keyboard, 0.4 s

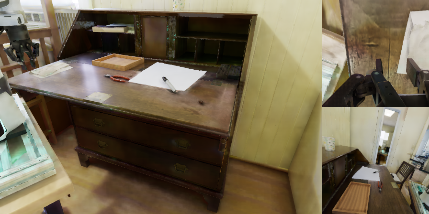R -575 255 846, 2 100 -1, 41 0 91, 35. Camera 302, 0 47 88, 100 -1 0

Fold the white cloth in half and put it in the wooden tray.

> x1
